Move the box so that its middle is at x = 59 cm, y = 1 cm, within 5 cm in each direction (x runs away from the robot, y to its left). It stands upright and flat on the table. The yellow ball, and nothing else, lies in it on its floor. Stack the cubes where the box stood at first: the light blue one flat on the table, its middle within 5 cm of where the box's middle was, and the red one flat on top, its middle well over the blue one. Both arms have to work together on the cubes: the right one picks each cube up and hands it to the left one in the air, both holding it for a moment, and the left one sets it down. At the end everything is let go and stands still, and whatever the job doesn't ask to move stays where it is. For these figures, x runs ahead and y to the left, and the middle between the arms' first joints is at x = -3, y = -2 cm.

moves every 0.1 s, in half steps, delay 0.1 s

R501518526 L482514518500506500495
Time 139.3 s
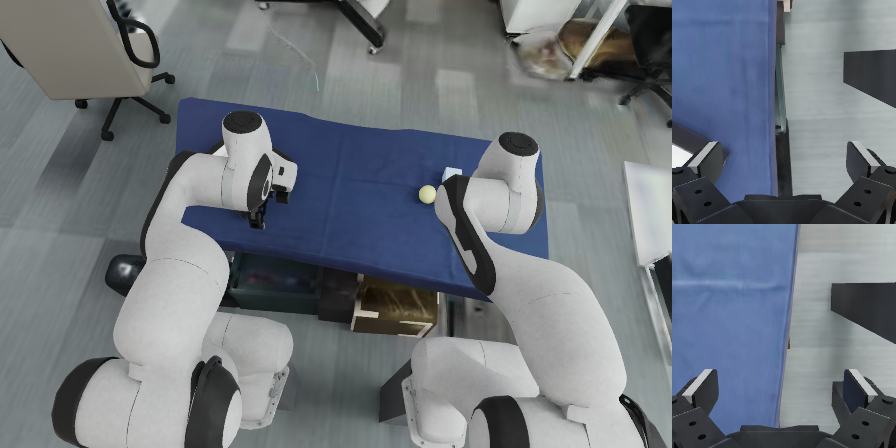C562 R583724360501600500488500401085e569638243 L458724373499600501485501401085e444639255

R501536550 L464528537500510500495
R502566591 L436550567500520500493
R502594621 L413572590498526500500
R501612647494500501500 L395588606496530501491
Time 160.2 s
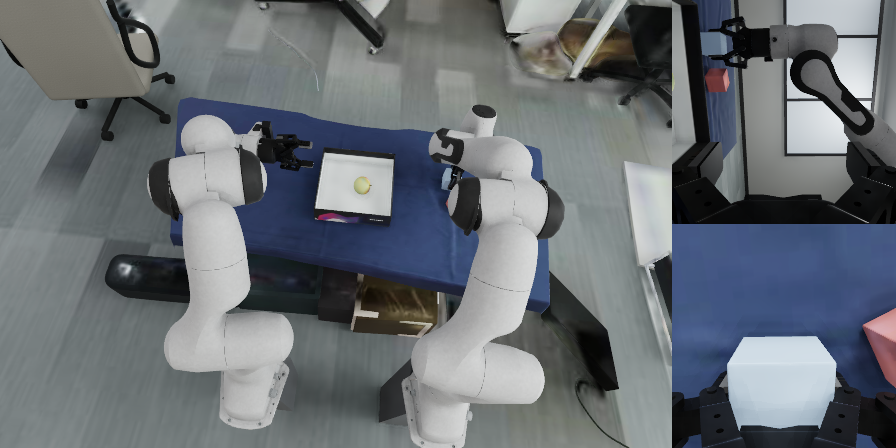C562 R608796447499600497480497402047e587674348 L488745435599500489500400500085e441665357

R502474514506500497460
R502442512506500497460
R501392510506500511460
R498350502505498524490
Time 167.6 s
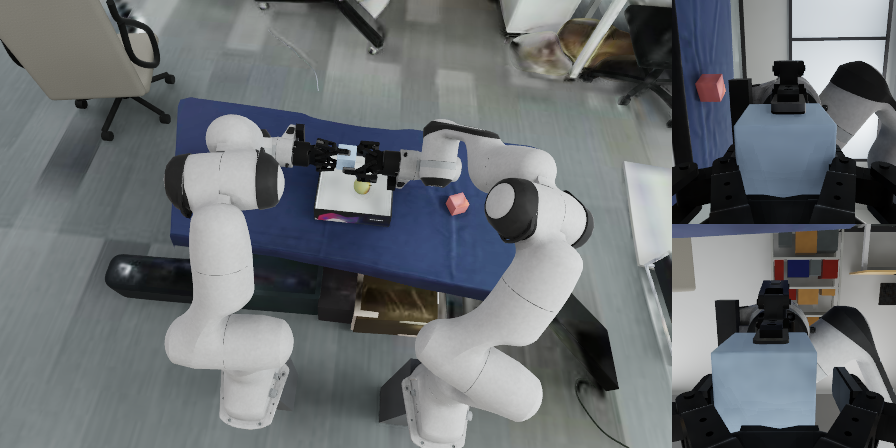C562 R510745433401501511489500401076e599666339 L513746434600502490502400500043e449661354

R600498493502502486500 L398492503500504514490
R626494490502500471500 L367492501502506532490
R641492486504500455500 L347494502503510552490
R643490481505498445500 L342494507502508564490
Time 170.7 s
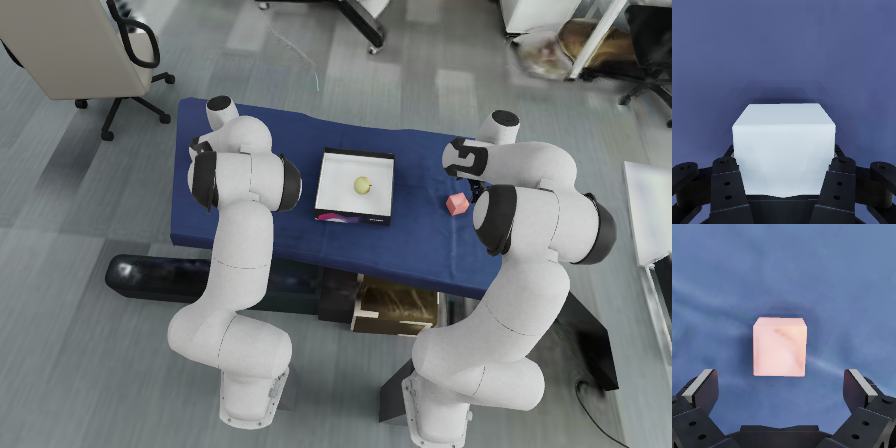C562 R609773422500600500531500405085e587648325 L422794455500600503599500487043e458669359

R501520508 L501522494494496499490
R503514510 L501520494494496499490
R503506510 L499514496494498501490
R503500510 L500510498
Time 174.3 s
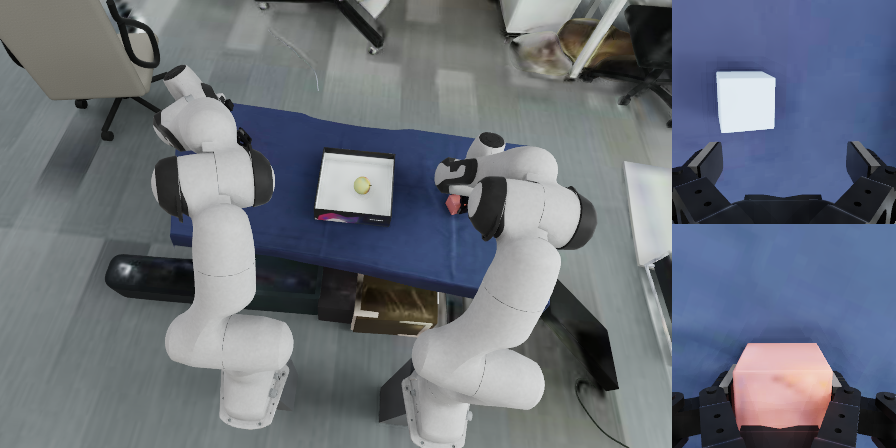C562 R610797424500600499529499404046e591660337 L427765450537593492593463494085e445660353

R500468500502500500460 L637430480504504425500
R500436500502500500461 L640440478504504425500
R497386496504502512461 L640448474504502425500
R495342491503506526461 L637454470504500425500
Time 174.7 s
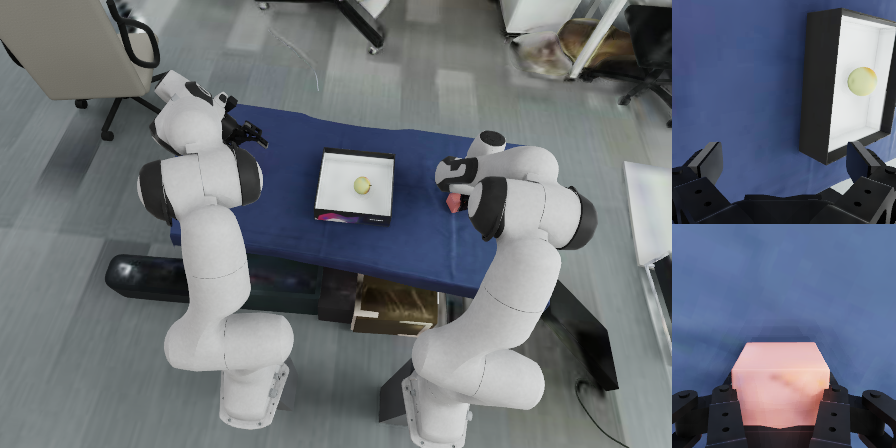C562 R610795425500600500529500404039e591658335 L446756446568572489572431496085e440659352

R474312483502510548490 L635460468504498425500
R457300481504512562490 L633462469504498423500
R413322483503510570490 L627464469503496427500
R374352490504510574490 L619464472503496429500
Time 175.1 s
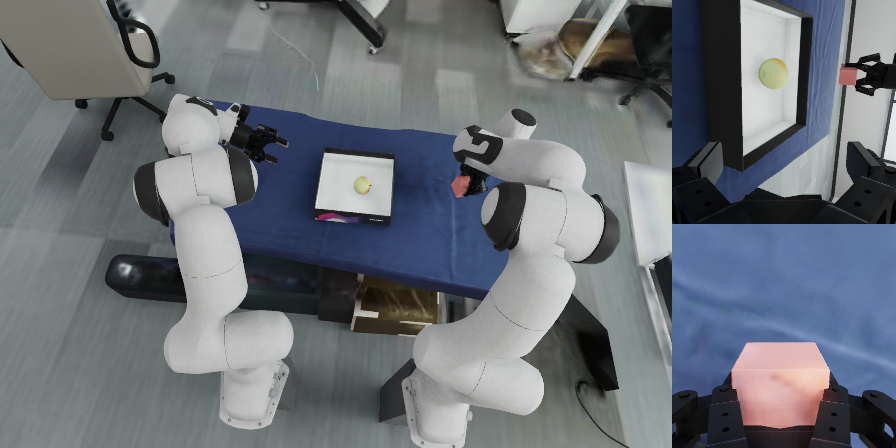C562 R608771426480598502520506402039e592650326 L466751441590542486542409500085e437660353

R334400497504508574490 L604466476504494437500
R313434502502508574490 L590468480505494443500
R307458503502508574490 L571472487506492455500
R309468505500508577490 L555474491507492463500
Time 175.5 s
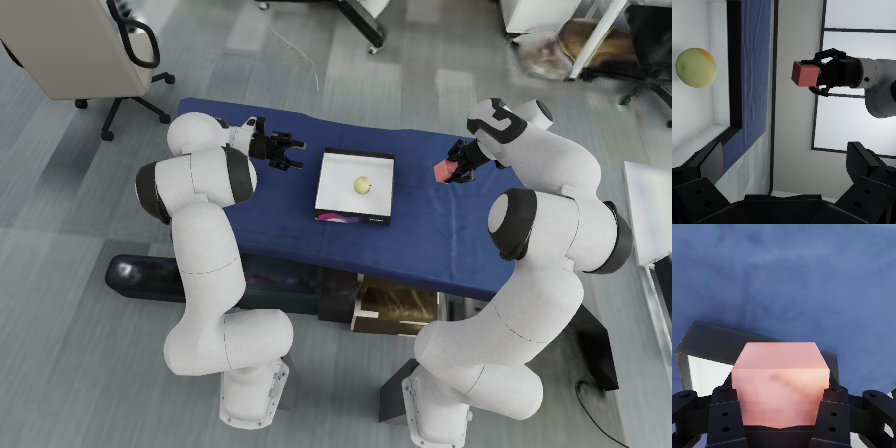C562 R585755427447584506508512401039e592646321 L482748436598513485513401504085e436664355

R313474504500508577490 L532478498509492475500
R317474508498508577490 L514480502510492485500
R320472509498508577490 L505482507511492491500
R320468511498506579490 L501484508509492493500
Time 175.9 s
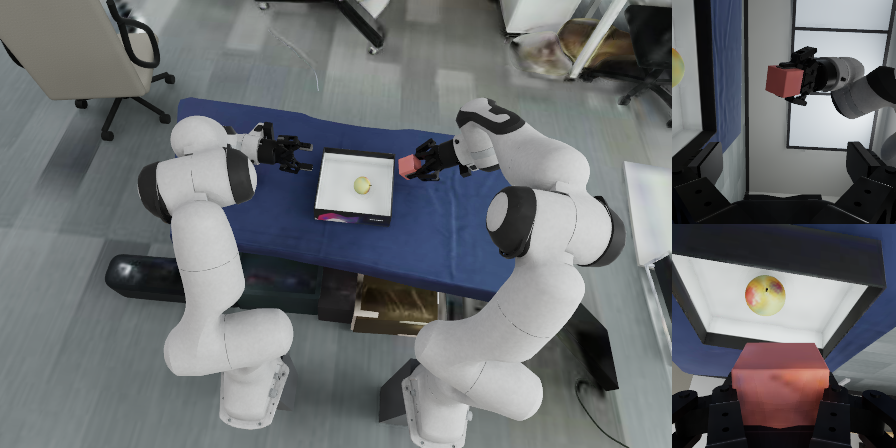C562 R556752429420560508497510401039e593649325 L488747434599503485503400505085e436666356

R324466511498506577490 L503484508509492493500
R330466512498506577490 L505484507509492493500
R351466515499506569490 L505486507509492493500
R369468517500504563490 L505486507509492493500
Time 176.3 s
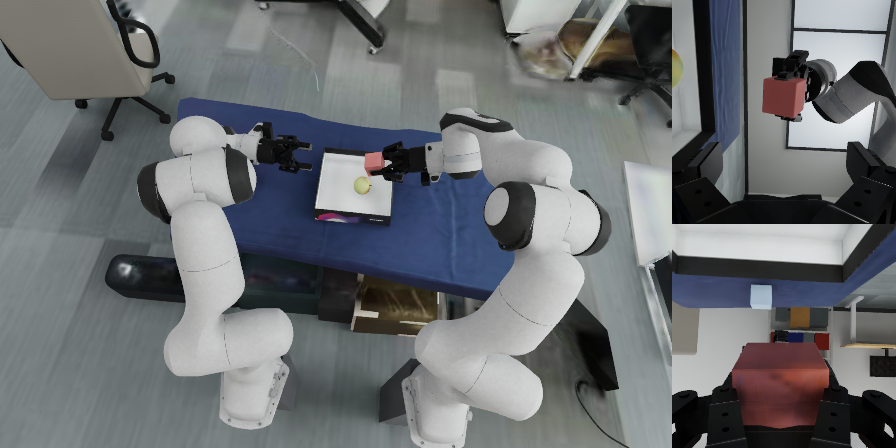C562 R529749430405529509491503400039e595656332 L487747434599502486503400505085e435666356

R400470519503504552490 L505486507509492493500
R420470521506504544490 L505486505509492493500
R452472520506504531490 L505486505509492493500
R476472517507504521490 L504490503507494495500
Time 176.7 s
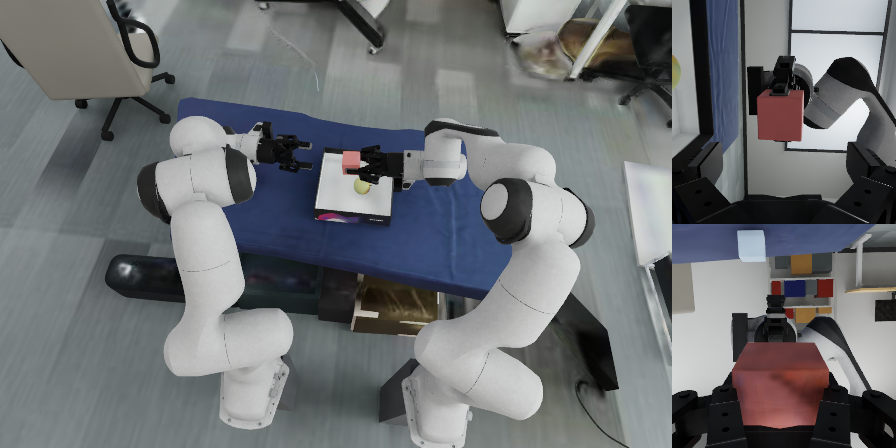C562 R512749431401508510490497401039e596663338 L487746435599501487502400504085e435666356

R492472513508504513490 L504490501508494497500
R497472510509502511490 L504490501506496497500
R497472506509502509490 L504492501506496497500
R497474504507502509490 L504492501506496497500
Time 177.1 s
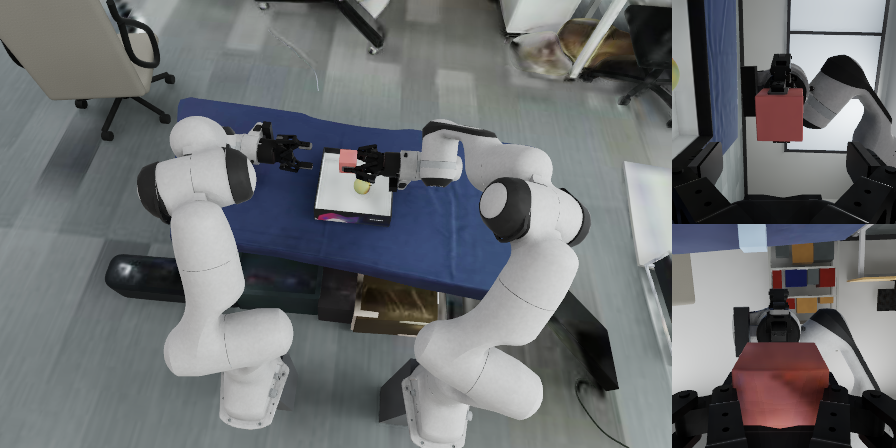C562 R511748433401504510490497401039e596666340 L487746435599501487501400503085e435666356

R496476503507502509490 L502492502506496497500
R496478503507502509490 L502492502506494497500
R496478503507502509490 L502492502506494497500
R496478503507502509490 L502492502506496497500
R496478503507502509490 L504492501506496497500
R496478503507502509490 L504492501506496497500
R496480503507502509490 L504492501506496497500
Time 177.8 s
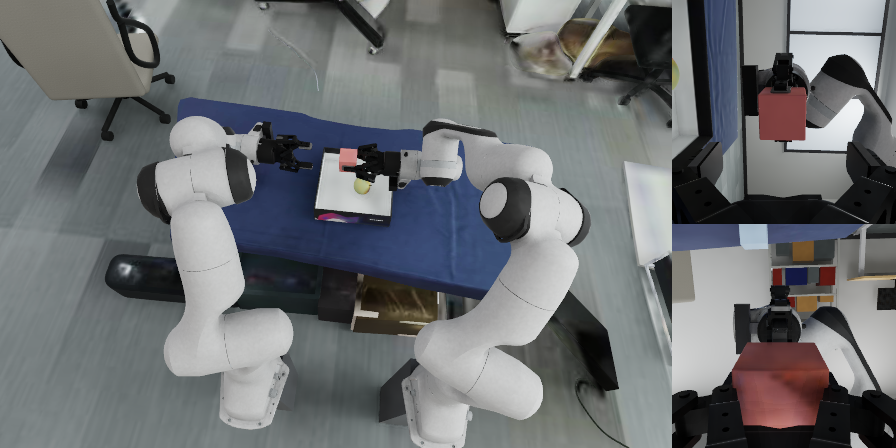C562 R511747433401503510490498401039e596666340 L487746435599501487501400503085e435666356

R498486500505502505490 L504492501506496497500
R500492500 L502492502506496497500
R500494500 L502492502506496497500
R500496500 L502494500
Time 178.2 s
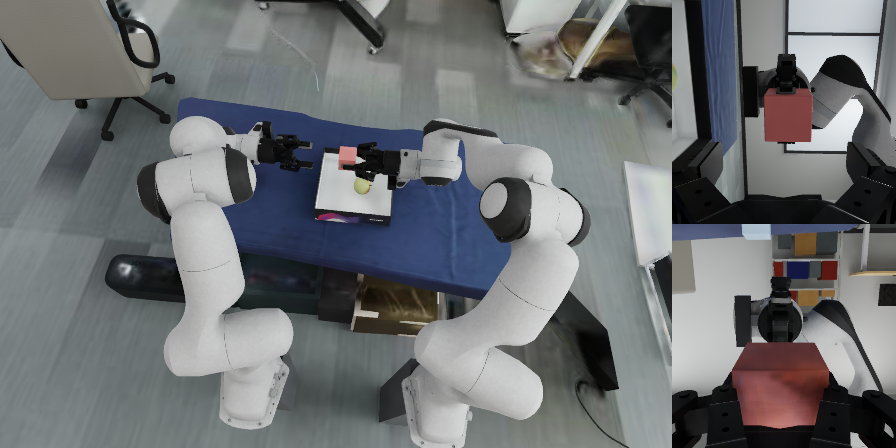C562 R510746433401501511489500401039e596666340 L488746435599500488500400502085e435666356

R500496498 L502494500
R500496498 L502494498
R500496498 L502494498
R502496498 L502494498
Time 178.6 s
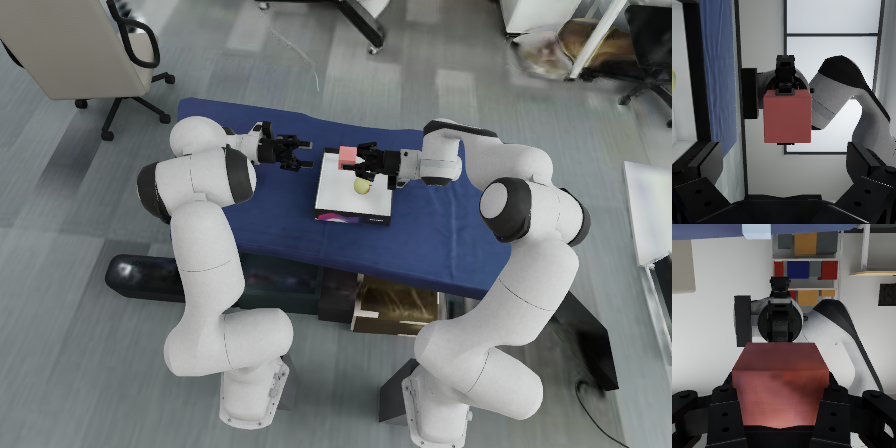C562 R510746433401501511489500401039e596666340 L488746435599500488500400501085e435666356

R502496498 L502494498
L502494498
L500494498
L500496498
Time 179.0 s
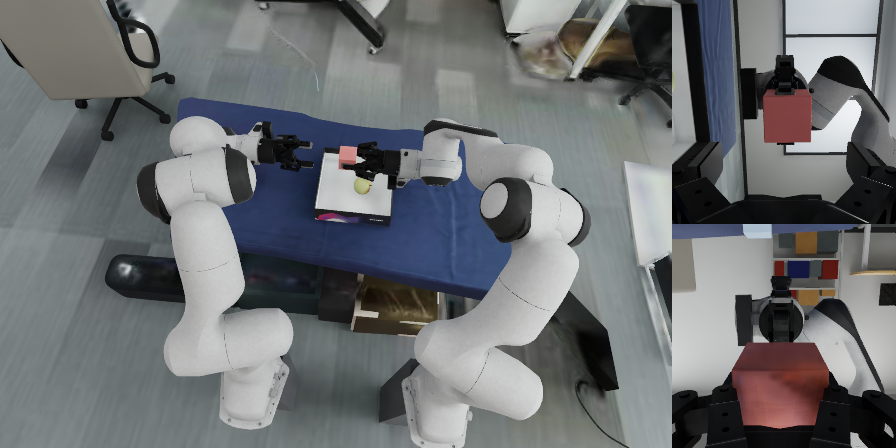C562 R511745433401501511489500401039e597666340 L488745435599499488499400500085e435665356

hold
hold
hold
hold
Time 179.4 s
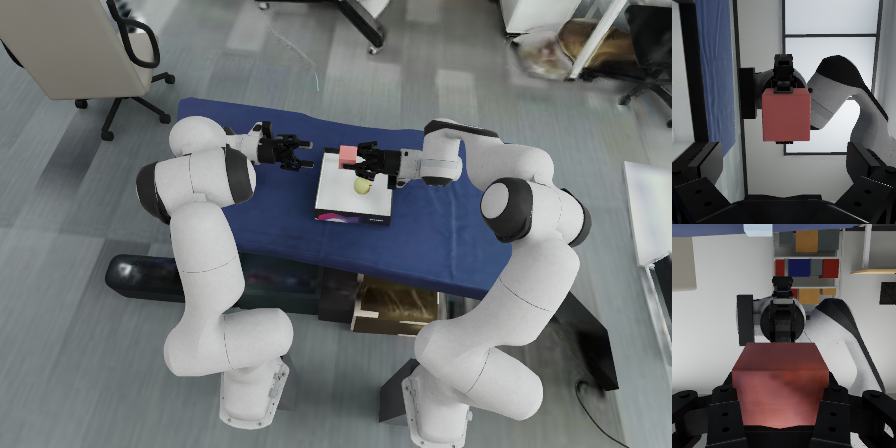C562 R511745433401500511489500401039e597666340 L488745435599499488499400500085e435665356

hold
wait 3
L526500499
L552500495
L584500491
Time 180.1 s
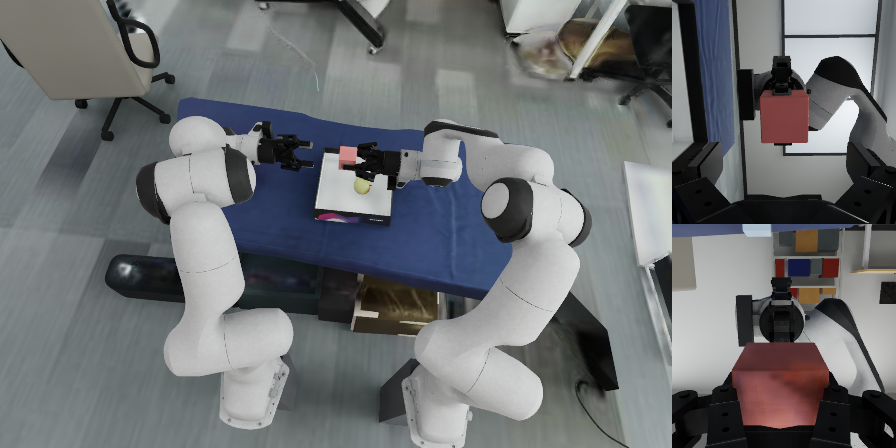C562 R511745433401500511489500401039e597666339 L489744435599499489499400500085e436664356

L605502488
L609502486
L601504487
L583504489
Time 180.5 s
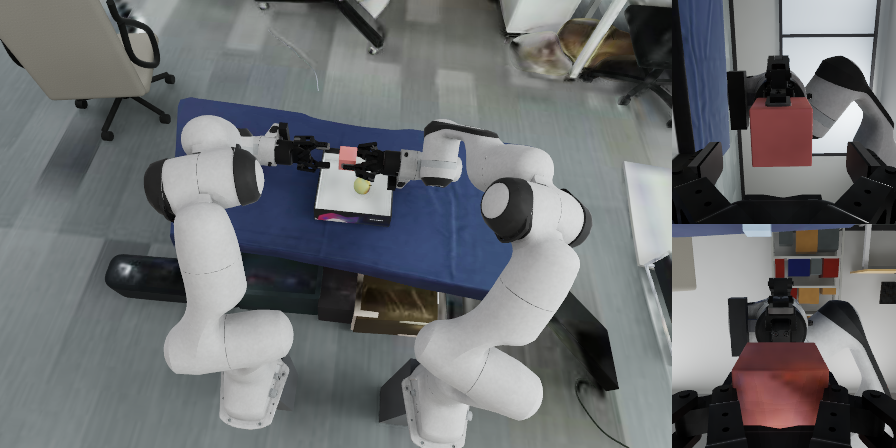C562 R511745433401500511489500401039e597666339 L503744433599498488498400500085e440663355

L568504493
L550504496
L540504497
L522504499501498504460
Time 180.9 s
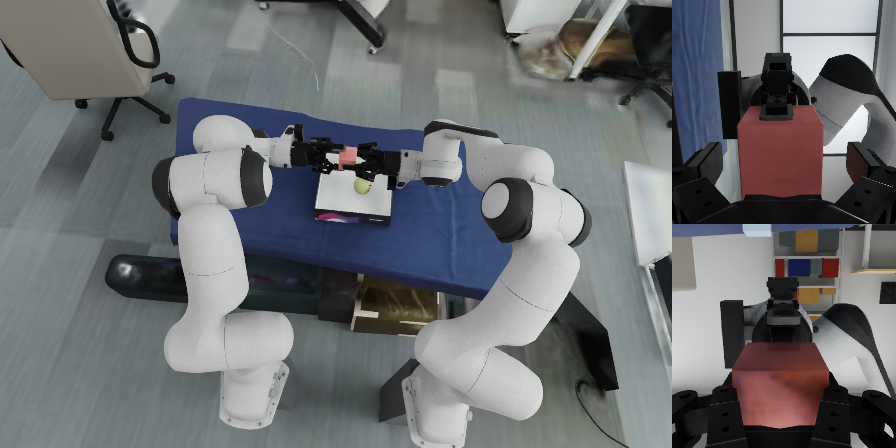C562 R511745433401500511489500401039e597666339 L513744432599498488498400501085e444661354

L508504503501498504460
L503504504501498504460
L501504504500498502460
L503504504500500502460
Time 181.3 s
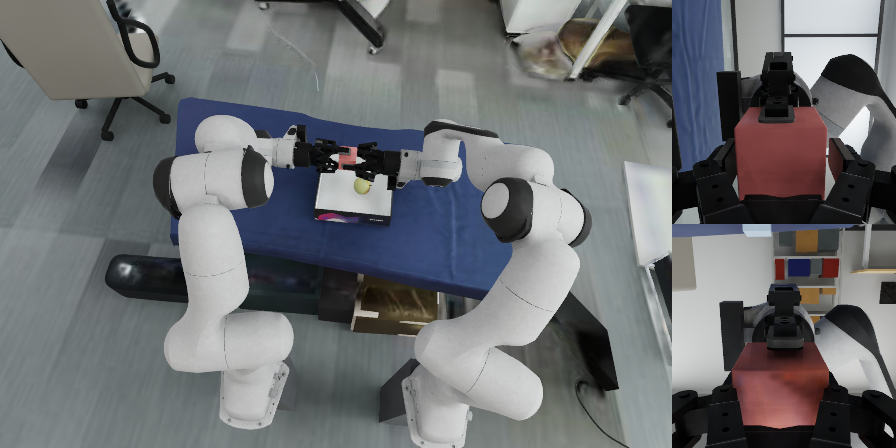C562 R511745433401500511489500401039e597666339 L514744432599499489499400501056e445661354

L503504504500500502460
L504500503500500502460
L504502503500500502461
L504502503500500502461
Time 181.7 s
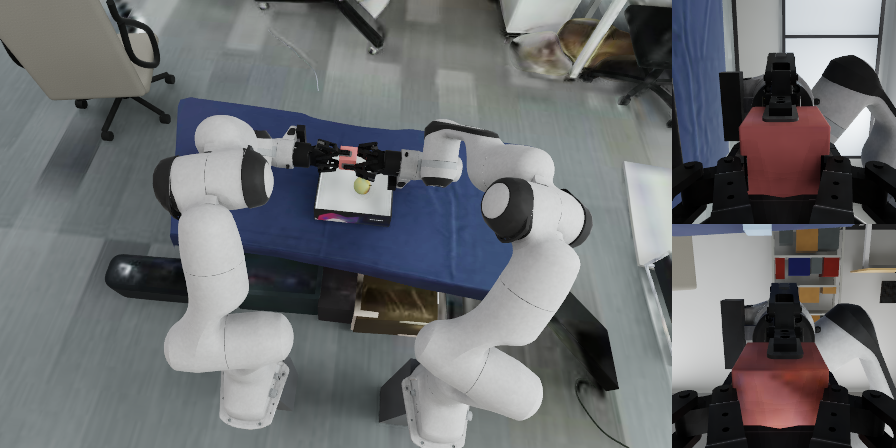C562 R511745433401500511489500401039e597666339 L514744432599499489499400501039e445661354

L504502503500500502461
L504502503
L504502503
L504502503
L504502503
L504502503
L504502503
L504502503
L504502501
hold
R498502500500500500540
R498502498500500500540
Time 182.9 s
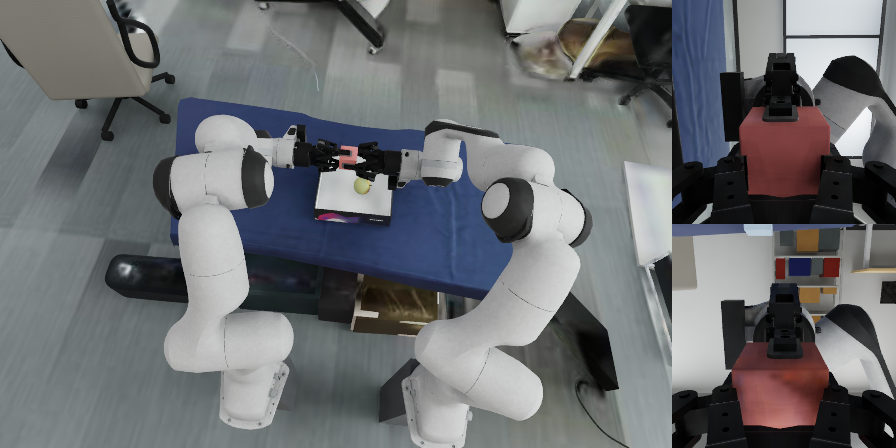C562 R511745433401500512488500401039e597666339 L514744432599500489500400500039e445661354

R496502499500500500540
R496502499500500500540
R530500498500500500534 L466498504
R564500496500500500525 L430496507
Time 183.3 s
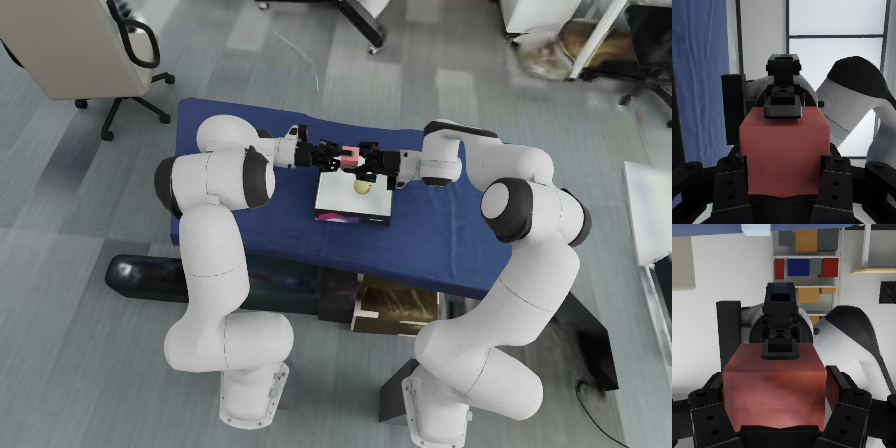C562 R510745433401500511489500401065e597665339 L515745432599501489501400500039e445660354

R612500491500500500516 L389498513502500518490
R645500483500498500506 L360496510503504536490
R652498478 L346496510505506554490
R642498475 L342496513505504566490
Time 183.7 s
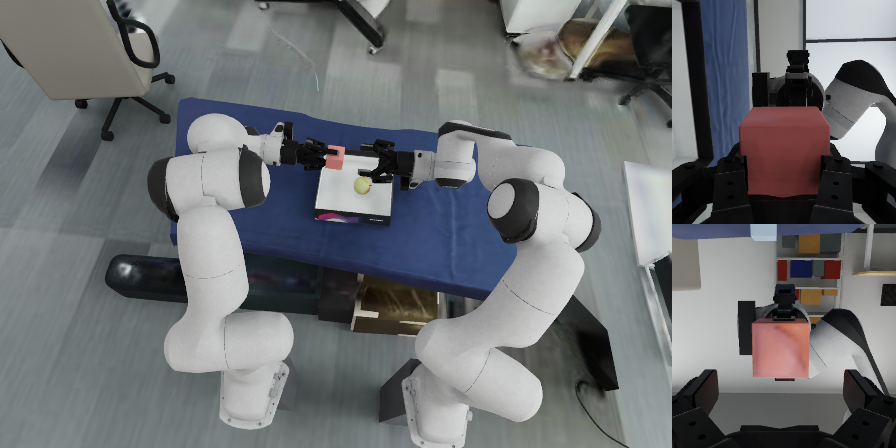C562 R521745433401500512488501401085e600665338 L504747434599508491508400498039e443659353

R610498476 L349508516504502574490
R582498479496496501500 L353520517502502576490
R546498484494494501500 L359536520502502576490
R523498487494494501500 L364550522502502576490
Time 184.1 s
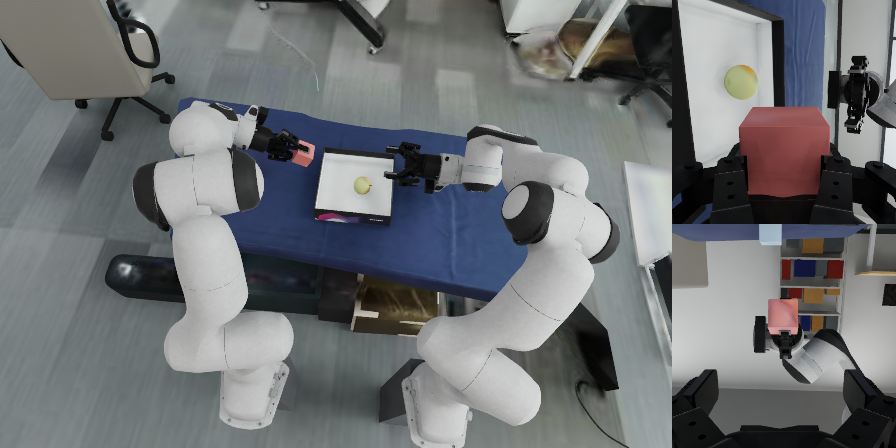C562 R541745431401500514486502401085e606664334 L477747438588548493548412493039e442652345

R511498491494494501500 L366562526502502576490
R507498491496494501500 L367568529500502577490
R507498491496494501500 L365572532500502577490
R507498493496494501500 L363572534500500577490
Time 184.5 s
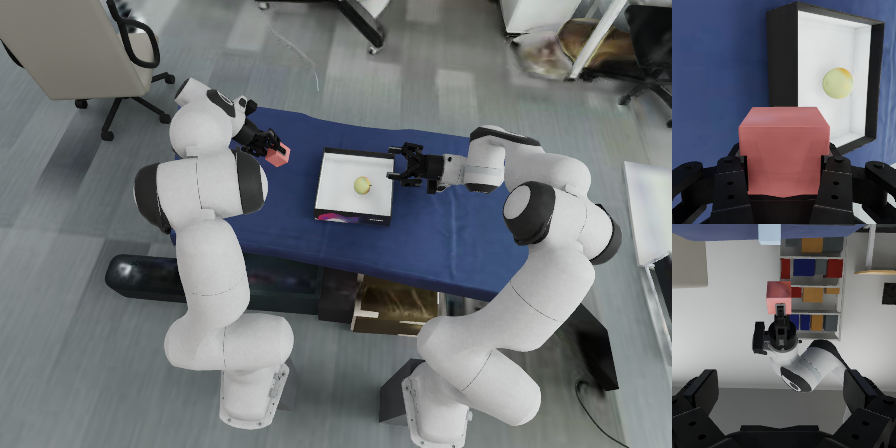C562 R542745430401499514486502401085e607664334 L460754442566575496575434490039e444649342

R507498493496494499500 L363574534500500575490
R507500493496494499500 L365578536500498575490
R509500493496494499500 L377576532499498567490
R509500493496496501500 L389572531500498561490
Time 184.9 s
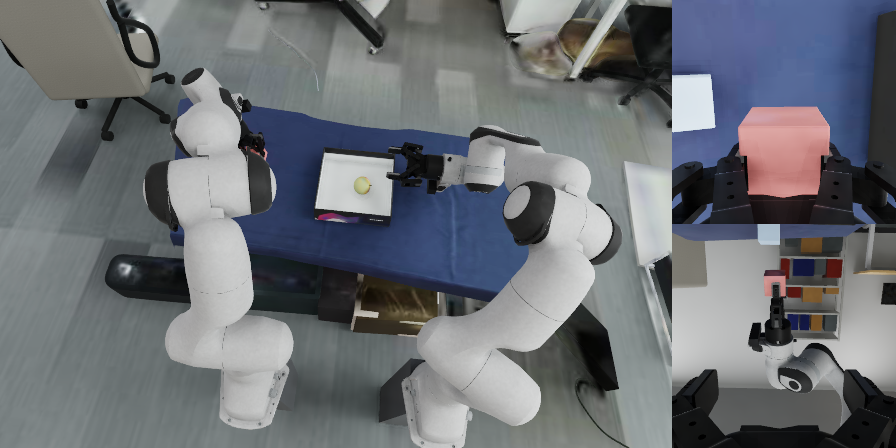C562 R542745430401500513487502401085e607664334 L438763448528596500595472489039e448651344

R509500493496496501500 L408560524498498549490
R509500493496496501500 L422552518497498539490
R509500493496496501500 L445538509495498527490
R509500493496496501500 L460528505494498517490
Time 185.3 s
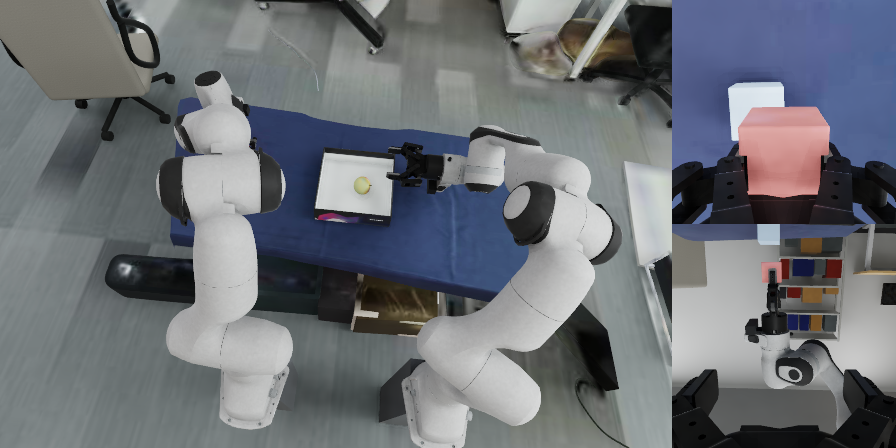C562 R542745430401500513487502401085e607664334 L428769451508600502599493488039e451653347

R509500495496496501500 L470522502493498511490
R508498497 L474518501493498509490
R506498501 L476518499493498509490
R504498501 L478520499493498509490
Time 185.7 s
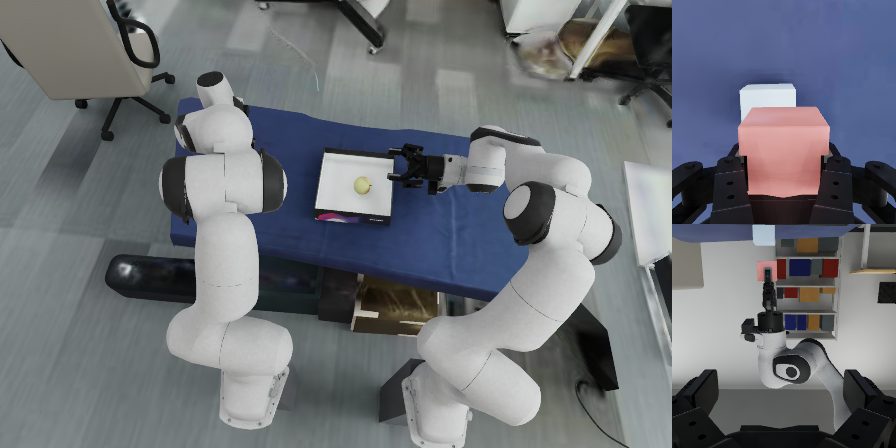C562 R542745429401500512488501401085e607664334 L426770452504600503599497488039e452654348

R504498501 L478520499493498509490
R504498501 L478522499493496507490
R504498501 L478522499493496507490
R504498501 L478522499493496507490
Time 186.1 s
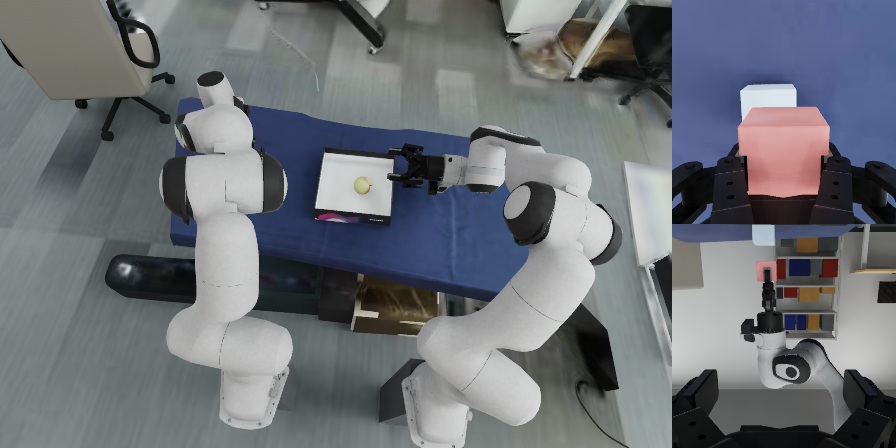C562 R542745429401500512488500401085e607664334 L426770452503600503599497488039e452654348

R504498503 L478520499493498507490
R504498503 L478520499493498507490
R503498504 L478520499493498507490
L477522497493498507490
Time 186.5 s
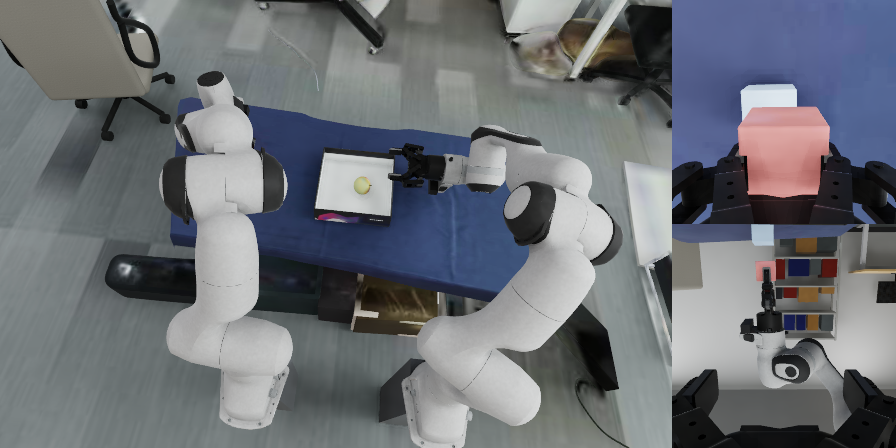C562 R543745429401500511489500401085e607664333 L426770452503600503599497488039e452654348

L477522497493498507490
L482520498493498507490
L484514498495498505490
L486512500495498505490
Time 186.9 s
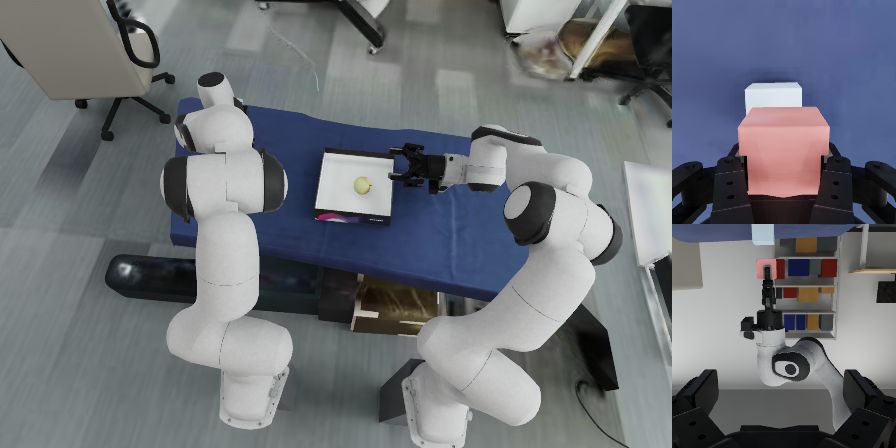C562 R543745429401500511489500401085e607664333 L425771452502600502599498488039e452655349

L488510498495498505490
L488512498495498505490
L488512498495498505490
L488512498495498505490
L491524509495498505490
L494534519495496505490
L496546519494496503490
L498552514
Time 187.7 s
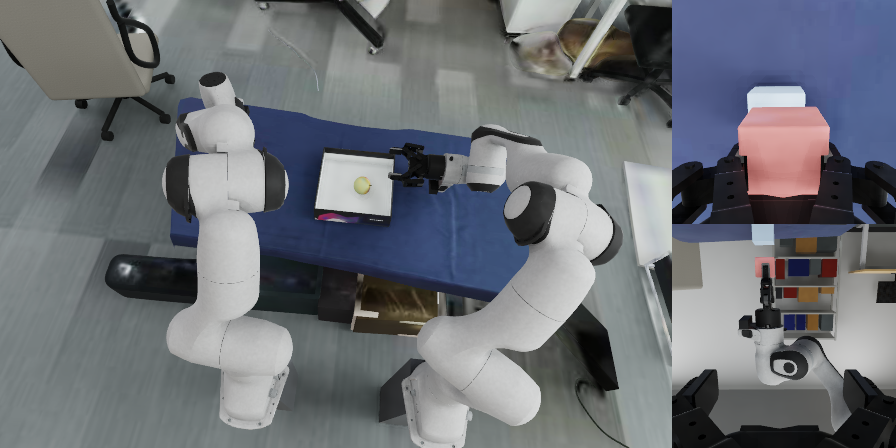C562 R543745429401500511489500401085e607664333 L424772453501600502599499489039e452656350

L497548508
L499542506
L499528506
L499518506
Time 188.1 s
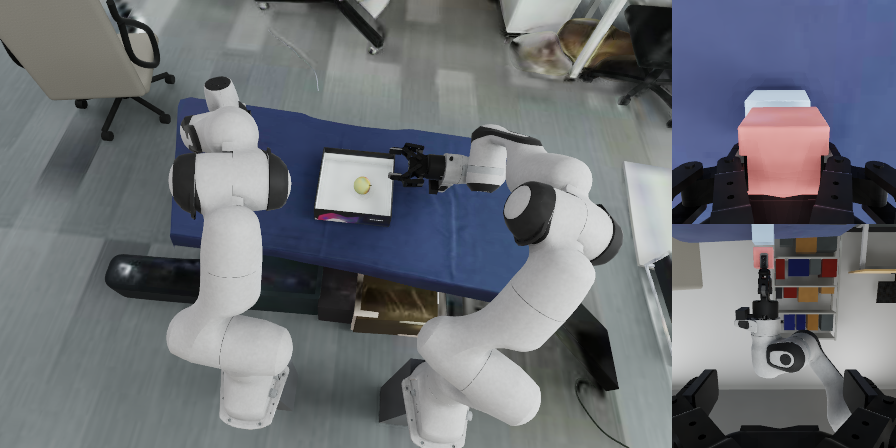C562 R543745429401500511489500401085e607664333 L424779454499600499599501489039e453660353

L499510506
L499508506
L499508504
L499506504
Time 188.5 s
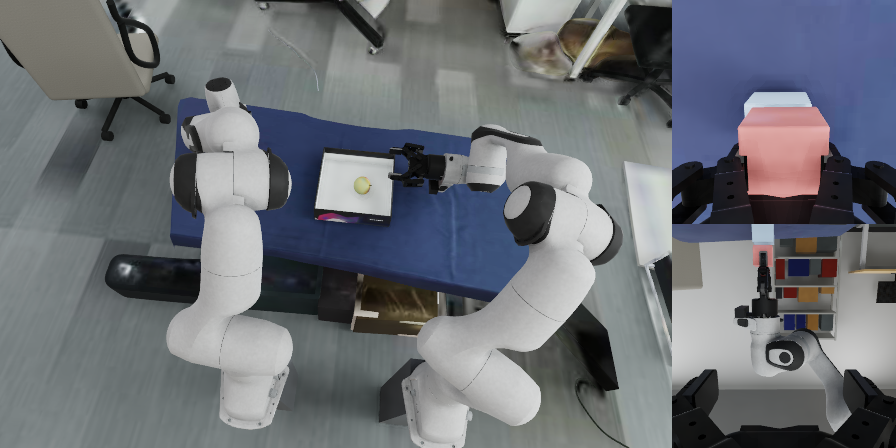C562 R543745429401500511489500401085e607664333 L424779454499600499599501490039e453661354

L500506502
L502506502
L502506502
L502506502
L500504502
L500504502
L500504500
L500504500
L500506500
L500506500
L500504500502498498540
L500504500502498498540
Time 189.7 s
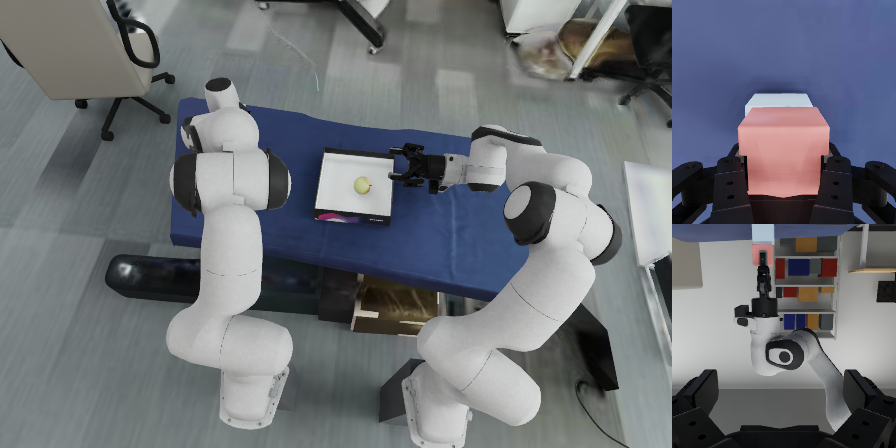C562 R543745429401499511489500401085e607665334 L424780455499600499599501490039e453661354

L502504500500498498540
L502504498500498498537
L502480498500498498528
L502456498500498498519
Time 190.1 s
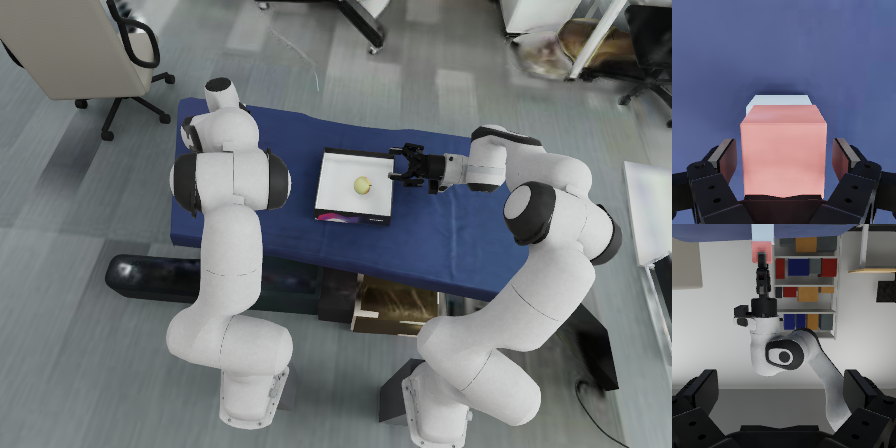C562 R543745429401499511489500401085e607665334 L424780455499600500600501490071e453661354

L501412494500500498509
L502374486
L503360463
L507360443
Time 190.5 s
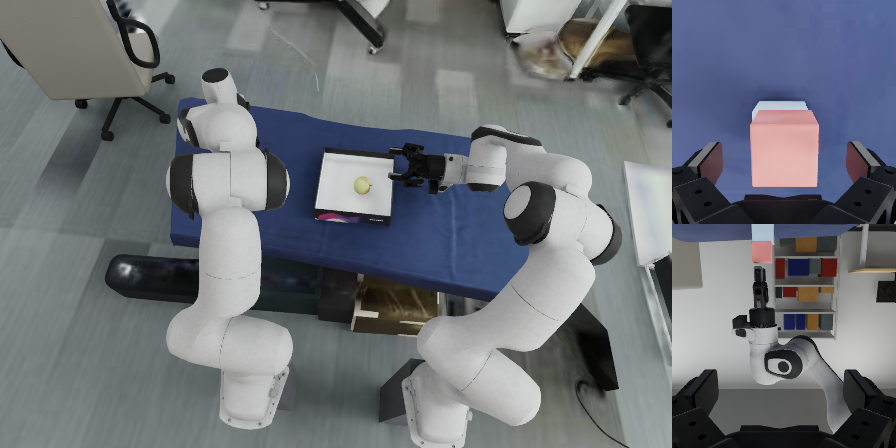C562 R543745429401499511489500401085e607665334 L424769458500600502600501491085e452658351

L511392430494500499500
L513424418492500499500
L511462426492500499500
L508486436492500499500
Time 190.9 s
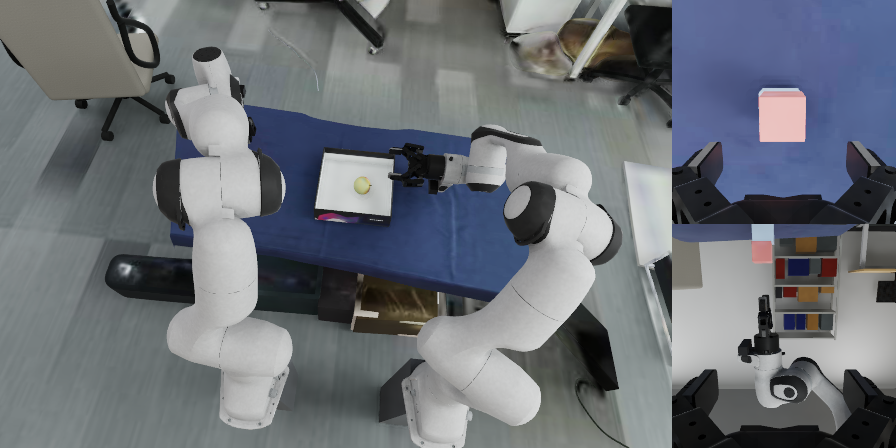C562 R543745429401499511489500401085e607665334 L425753455500600503600500491085e452650343

L505500449492500501500
L502502457492500501500
L501502464494500501500
L500498466494500501500
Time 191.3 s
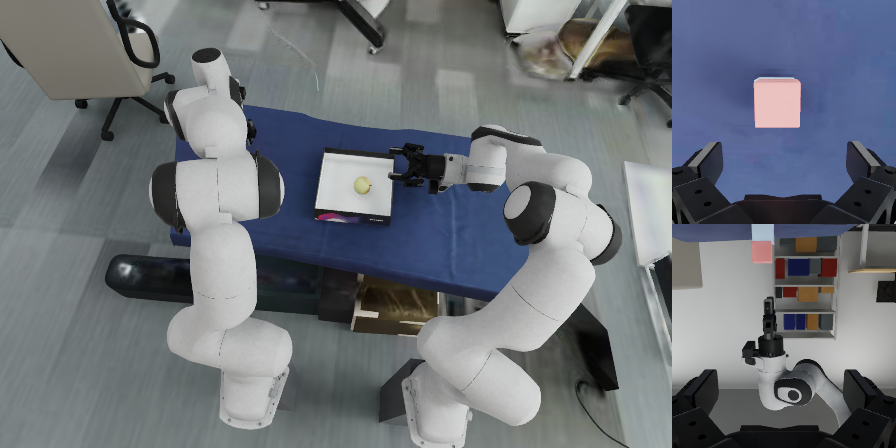C562 R543745429401499511489500401085e607665334 L426752451501600502600499491085e452648341

L500496468
L500496468
L500496468
L500496468
L500496468
L500496468
L502496469
L503496477
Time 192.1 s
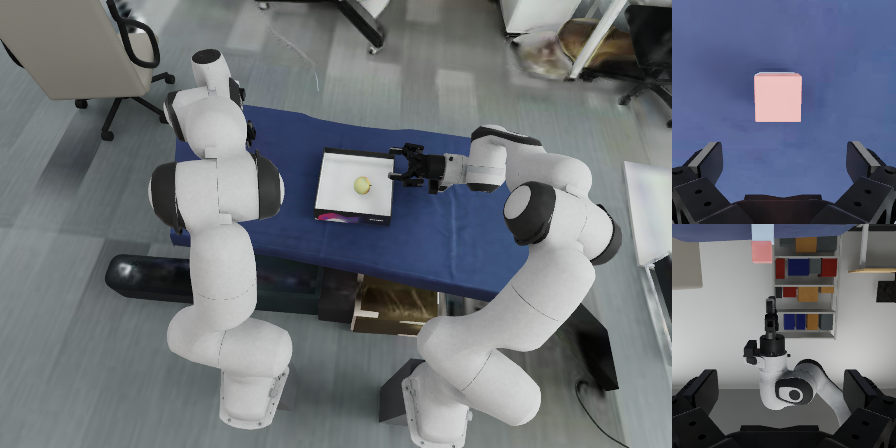C562 R543745429401499511489500401085e607665334 L425752449500600501600500491085e452647340

L502496486
L501498492
L501500496
hold
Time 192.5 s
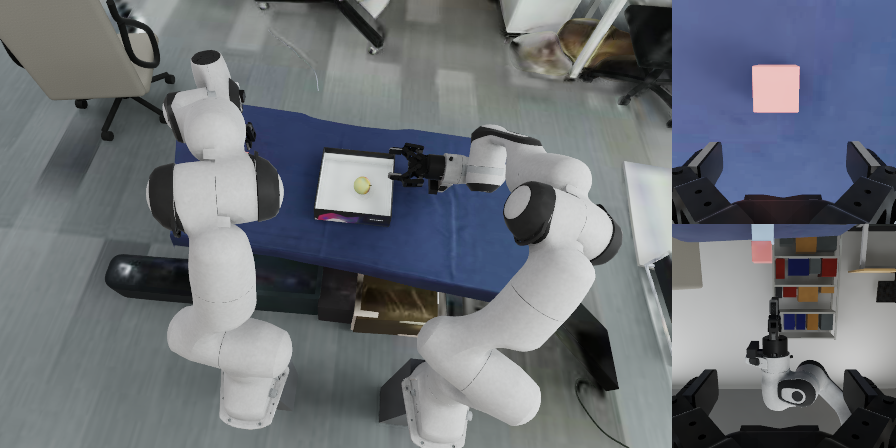C562 R543745429401499511489500401085e607665334 L426751448501600500600499491085e452646338

hold
hold
hold
hold
